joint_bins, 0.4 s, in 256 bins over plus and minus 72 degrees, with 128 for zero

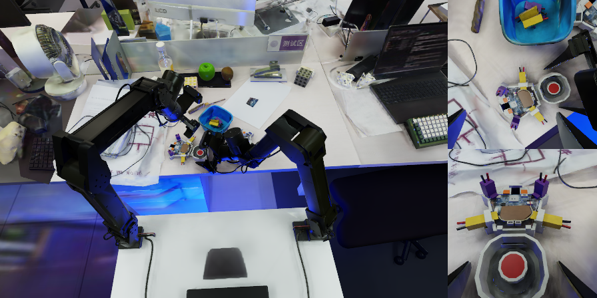R joints 41 120 48 41 -25 -15, 306 74 16, 29 83 -47, 94 -33 -1, 87. L joints -26 97 85 -56 -2 19, 353 131 158, 31 -13 -94, -69 -72 -13, 87. Camera -171 -9 830, 52 0 -85, -4 -100 -2

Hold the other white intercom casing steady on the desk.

128 128 128 128 128 128 254 128 128 128 128 128 128 255
